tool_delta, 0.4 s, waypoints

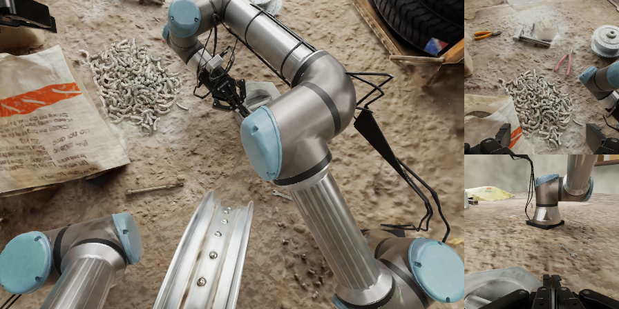R 39 669 335, 66 34 -67, -72 2 -70, 5. L -335 320 315, 1 86 51, 100 -1 -1, 88. Camera 770, 0 96 29, 100 0 0

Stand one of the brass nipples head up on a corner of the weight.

R493499503500500499514
